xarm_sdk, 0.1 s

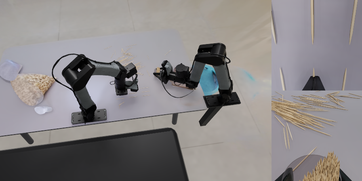R 237 -40 37, 60 76 -26, 78 -62 0, 37. L 122 199 13, 0 0 -100, -100 -1 0, 1. Camera -468 199 1037, 50 -7 -86, -14 -99 0
right.set_servo_cartesian([236.8, -39.8, 37.2, 179.3, -75.1, 52.4])
right.set_gripper_position(324)
left.set_servo_cartesian([122.5, 199.1, 13.0, 180.0, 0.0, -89.6])
left.set_gripper_position(5)

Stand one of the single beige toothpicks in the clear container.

right.set_servo_cartesian([236.9, -39.7, 37.2, 179.3, -75.2, 52.3])
right.set_gripper_position(247)
left.set_servo_cartesian([125.1, 194.5, 30.0, 179.2, 1.0, -90.0])
left.set_gripper_position(0)
